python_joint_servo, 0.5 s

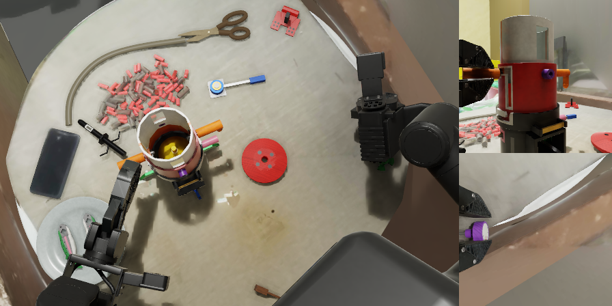R joints 28 -18 -13 -122 -65 53 -71, 250 -440 25, 23 -53 -81, -58 -75 33, 32. L joints -79 44 -143 -103 -15 19 58, 415 60 155, 59 -81 -2, 0 2 -100, 16. Camera 182 20 1005, 17 -13 -98, -61 -79 0
right.servo_j([0.487, -0.319, -0.233, -2.137, -1.129, 0.932, -1.232])
right.gripper.move(0.032)
left.servo_j([-1.371, 0.775, -2.489, -1.790, -0.265, 0.333, 1.016])
left.gripper.move(0.016)

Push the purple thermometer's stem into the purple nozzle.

right.servo_j([0.491, -0.319, -0.263, -2.175, -1.184, 0.973, -1.275])
right.gripper.move(0.000)
left.gripper.move(0.000)
